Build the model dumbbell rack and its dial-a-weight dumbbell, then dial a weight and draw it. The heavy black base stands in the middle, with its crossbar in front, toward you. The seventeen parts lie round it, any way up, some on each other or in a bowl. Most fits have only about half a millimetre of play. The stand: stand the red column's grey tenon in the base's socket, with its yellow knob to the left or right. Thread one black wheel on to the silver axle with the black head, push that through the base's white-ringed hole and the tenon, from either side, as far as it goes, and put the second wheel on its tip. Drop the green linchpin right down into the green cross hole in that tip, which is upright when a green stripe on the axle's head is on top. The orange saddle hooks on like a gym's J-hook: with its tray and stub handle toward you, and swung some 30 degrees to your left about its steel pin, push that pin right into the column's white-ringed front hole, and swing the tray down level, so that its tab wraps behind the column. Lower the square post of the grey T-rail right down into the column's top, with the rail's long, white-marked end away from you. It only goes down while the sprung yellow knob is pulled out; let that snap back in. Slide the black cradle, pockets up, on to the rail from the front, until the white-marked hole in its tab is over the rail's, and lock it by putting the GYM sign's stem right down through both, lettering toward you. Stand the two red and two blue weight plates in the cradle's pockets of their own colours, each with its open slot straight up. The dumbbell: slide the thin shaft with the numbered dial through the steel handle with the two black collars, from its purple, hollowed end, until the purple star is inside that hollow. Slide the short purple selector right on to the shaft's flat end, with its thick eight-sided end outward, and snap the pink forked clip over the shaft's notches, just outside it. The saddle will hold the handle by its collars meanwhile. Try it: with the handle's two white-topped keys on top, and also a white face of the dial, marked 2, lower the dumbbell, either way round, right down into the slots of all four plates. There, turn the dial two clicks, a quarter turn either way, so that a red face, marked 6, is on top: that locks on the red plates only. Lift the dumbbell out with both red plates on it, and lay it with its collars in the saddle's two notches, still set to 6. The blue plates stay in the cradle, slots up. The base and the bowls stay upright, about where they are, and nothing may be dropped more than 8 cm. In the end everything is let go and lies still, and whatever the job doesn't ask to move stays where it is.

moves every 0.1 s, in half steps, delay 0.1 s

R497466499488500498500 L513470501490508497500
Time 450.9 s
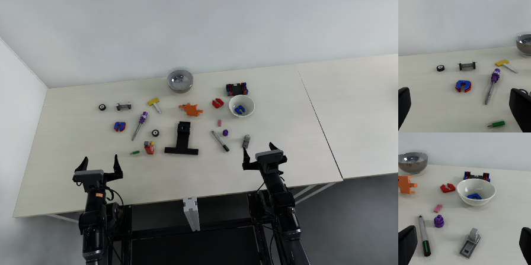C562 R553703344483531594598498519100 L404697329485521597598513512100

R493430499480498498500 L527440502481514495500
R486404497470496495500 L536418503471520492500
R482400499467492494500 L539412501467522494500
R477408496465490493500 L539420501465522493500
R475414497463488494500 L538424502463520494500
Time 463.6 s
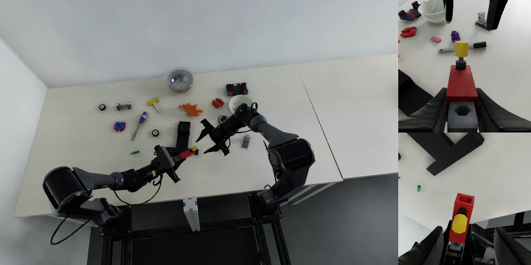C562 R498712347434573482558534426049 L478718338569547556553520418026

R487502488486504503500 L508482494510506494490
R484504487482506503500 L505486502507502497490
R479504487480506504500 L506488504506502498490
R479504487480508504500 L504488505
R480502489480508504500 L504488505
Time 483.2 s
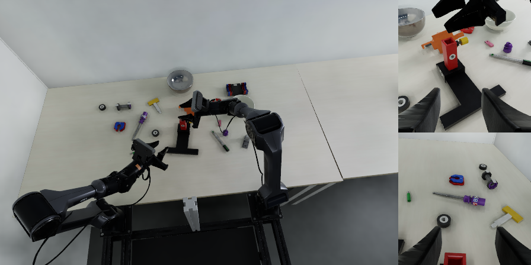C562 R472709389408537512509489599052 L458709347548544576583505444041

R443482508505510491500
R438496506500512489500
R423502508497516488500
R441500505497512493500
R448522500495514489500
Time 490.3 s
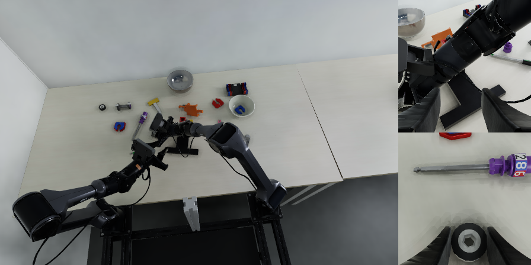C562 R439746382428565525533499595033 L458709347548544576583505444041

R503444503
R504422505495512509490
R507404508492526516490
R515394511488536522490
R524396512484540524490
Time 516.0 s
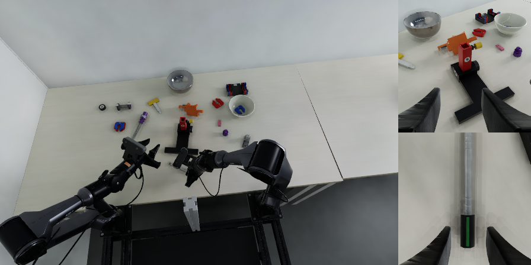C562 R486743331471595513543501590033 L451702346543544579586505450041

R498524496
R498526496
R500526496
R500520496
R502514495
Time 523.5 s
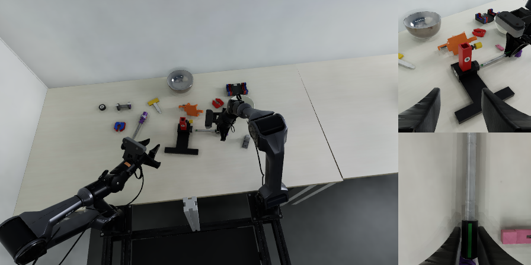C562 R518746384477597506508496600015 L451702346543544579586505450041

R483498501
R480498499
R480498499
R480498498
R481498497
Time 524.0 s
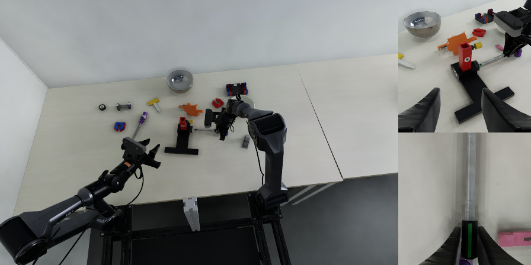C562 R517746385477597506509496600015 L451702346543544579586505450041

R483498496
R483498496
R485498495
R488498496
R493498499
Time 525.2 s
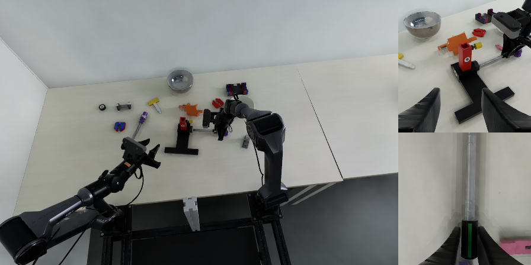C562 R515746385477597506508496600015 L451702346543544579586505450041

R503498507
R500500506
R500500504
R498502501
R499504498
R498502496501504502490
R500502494
R499502492
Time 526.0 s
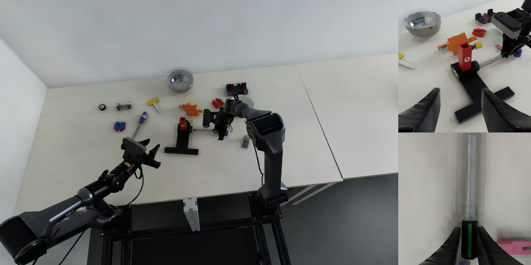C562 R515746385477597506506495600015 L451702346543544579586505450041

R498500490
R498498490
R498498490
R500496494
R503494497499504503490
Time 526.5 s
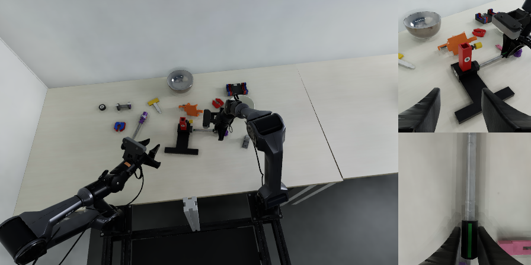C562 R515746385476597507506494600015 L451702346543544579586505450041

R501494497
R503496501
R501496502
R502498504
R499498503
R497496499
R497496499
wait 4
R501500502
R505502507
R505502507
R502502506
R500502504
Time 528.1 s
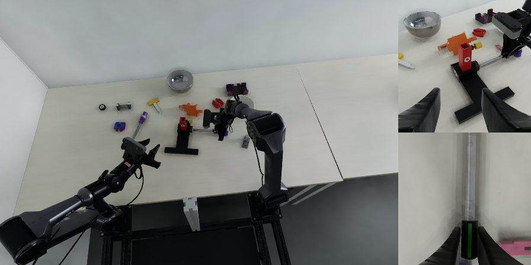C562 R515746385476597507507495600015 L451702346543544579586505450041

R499504503
R500504500
R501504497
R500502494
R499500492
R501498491
R501494491
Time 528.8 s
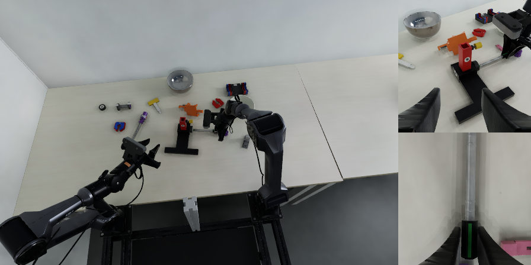C562 R515746384475597507509495600015 L451702346543544579586505450041

R501492493
R501492497
R503492503
R505490507
R504492509
R503494512
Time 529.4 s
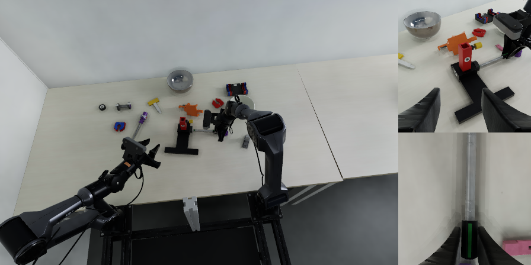C562 R515746384475597507509495599015 L451702346543544579586505450041

R501496513
R500500511
R499498509
R499496507
R499496507
R499496507
R499496507
R499496507
R500496506
R500496506
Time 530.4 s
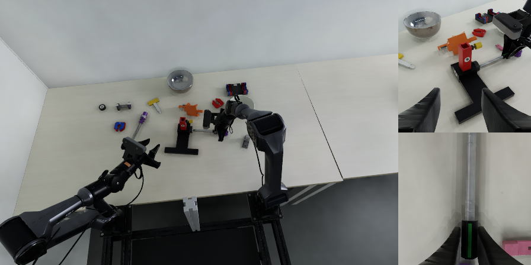C562 R515746384475597506508496600015 L451702346543544579586505450041

R500496506
R500498504
hold
R496498500
R490498496
R483498496
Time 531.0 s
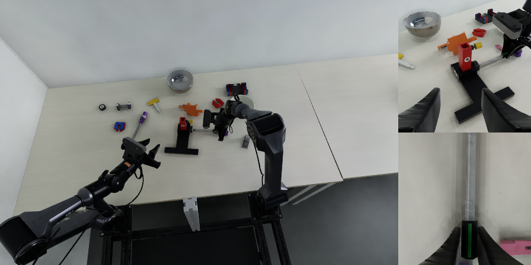C562 R515746385476597507508495600015 L451702346543544579586505450041

R479498496
R500500500
hold
hold
hold
R500496500
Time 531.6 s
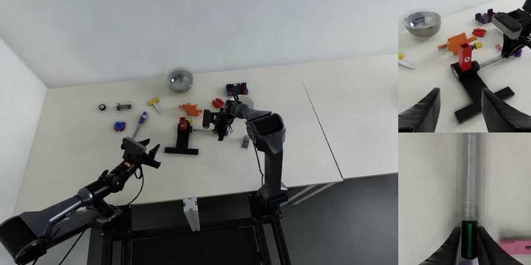C562 R515746385476597507508495600015 L451702346543544579586505450041

R503492501500500504490
R503494501
R501496502
hold
hold
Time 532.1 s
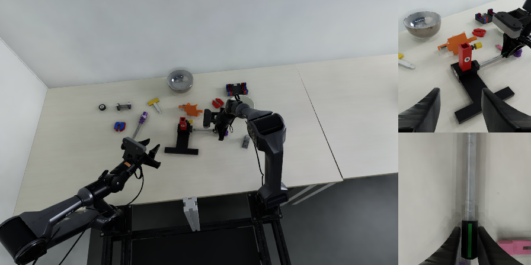C562 R515746385475597507507495600015 L451702346543544579586505450041

R497500499
R497502497
R498502494
R498502490
R498500490
R497498488
R497498488
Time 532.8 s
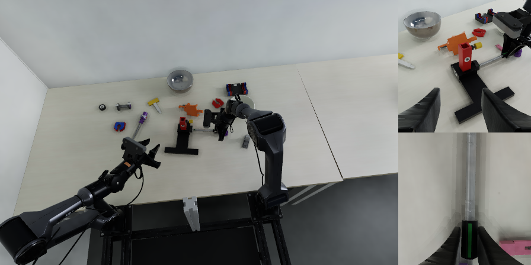C562 R515746385474596507508495600015 L451702346543544579586505450041

R497496488
R500494494
R501490497500502500490
R502492499
R501492502
R500492506
R500494506
R500494504502500499490
R496494502
R497494503
R497494503
R496494502
R496494502
R497494503
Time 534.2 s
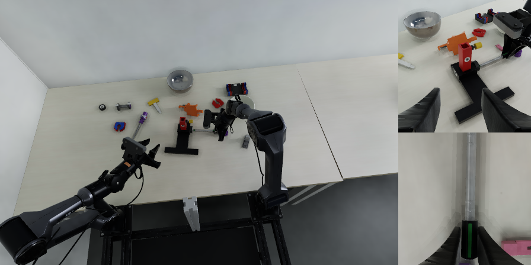C562 R515746384474596506508496600015 L451702346543544579586505450041

R496494502
R498494501
R498496501
R498496501
R498496501
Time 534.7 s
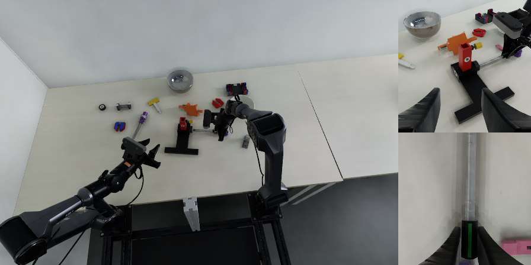C562 R515746384475597507508495600015 L451702346543544579586505450041

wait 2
R494498500
R489500500
R485500500
R500500500
hold
R500500500
hold
R506504504
R511506506499498503490
R509506507
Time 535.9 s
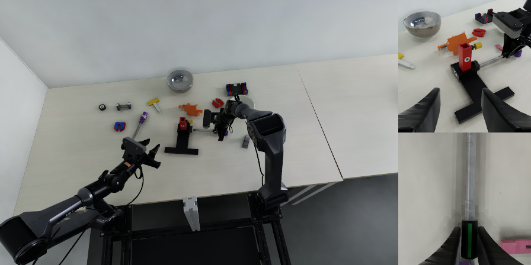C562 R515745384475597507508495600015 L451702346543544579586505450041

R506508504
R505510502
R504510500
R505510496
R505510491
R506508489
R505506485
R505502485
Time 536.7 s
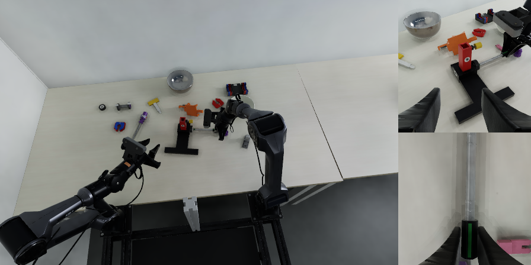C562 R515745385474596507507495600015 L451702346543544579586505450041

R505500487
R506502489
R507504491
R507506497
R509506501496502500490
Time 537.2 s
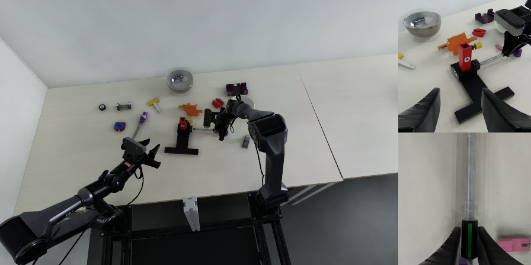C562 R515744384474596508507494600015 L451702346543544579586505450041

R509508505
R507510508
R507514506
R504520500499500498490
R504516498
R505514496499502498490
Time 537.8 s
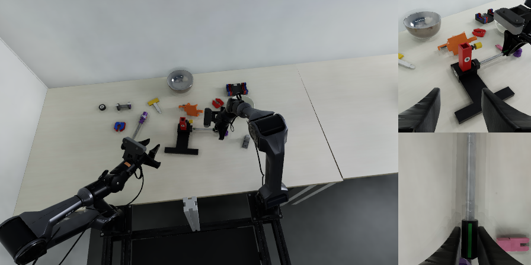C562 R515744385473596507507495600015 L451702346543544579586505450041

R505514496
R505514496
R503514497
R505514496
R503514497
R503512497
R503510497
R503508497
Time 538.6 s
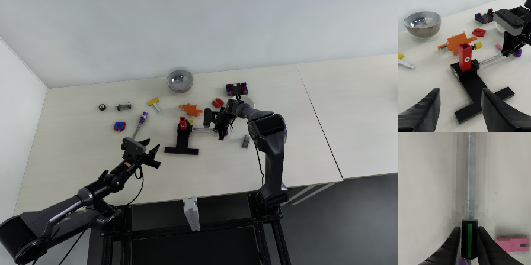C562 R515744385474596508508494600015 L451702346543544579586505450041

R503504497
R503502497
R503502497
R503502497
hold
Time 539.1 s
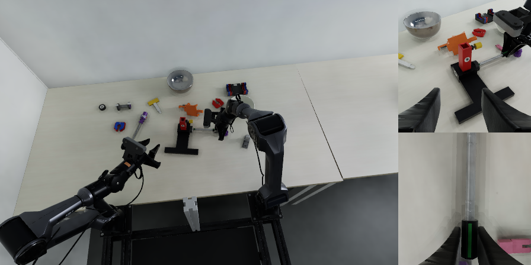C562 R515745385474596507508495600015 L451702346543544579586505450041

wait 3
R497500499
R493500499
R487500499
R483500501
R481500501
R500500500
R500500500500500500490
hold
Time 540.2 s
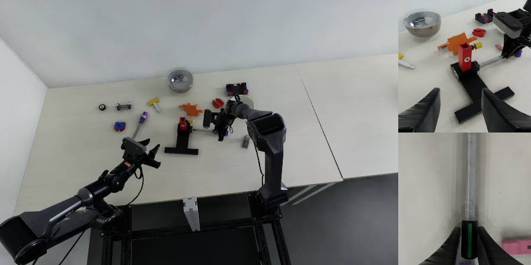C562 R515746384475597506509496599015 L451702346543544579586505450041

hold
R504498500
R510496503
R510496503
R512494502497496510490
R515492505492492518490
R512492504492492516490
R507494501496496510490
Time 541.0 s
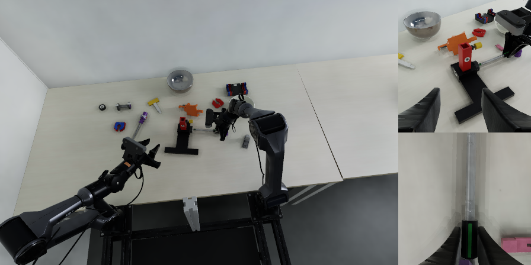C562 R517746384469595504507499600015 L451702346543544579586505450041

R502494506
R500494506
R502494506
R505496507
R502496506
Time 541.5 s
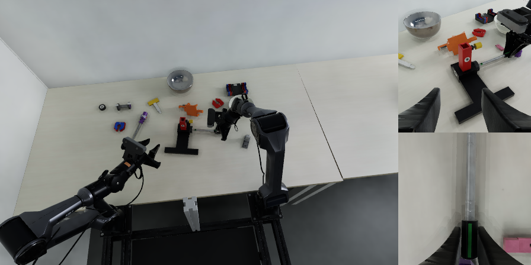C562 R517745384466594502506500600015 L451702346543544579586505450041

R502496506
R500496504
R499496503
hold
hold
